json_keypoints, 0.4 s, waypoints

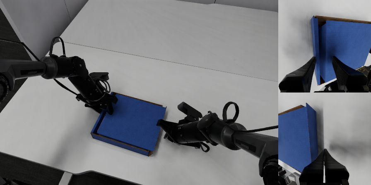R 308 -87 38, 18 46 -87, -8 -87 -48, 0. L 339 156 61, -2 -34 -94, -7 -94 34, 44. Camera 5 -61 689, 57 15 -81, 25 -97 0
{"right": {"points": [285.8, -142.1, 142.2, 308.3, -77.8, 42.9, 306.8, -95.3, 33.2]}, "left": {"points": [341.1, 196.4, 174.1, 336.9, 126.2, 71.9, 341.2, 185.9, 50.4]}}

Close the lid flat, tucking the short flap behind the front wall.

{"right": {"points": [291.6, -131.3, 143.8, 319.3, -65.6, 46.8, 318.1, -82.9, 36.8]}, "left": {"points": [340.1, 197.5, 174.0, 336.2, 126.7, 72.1, 340.5, 186.3, 50.4]}}
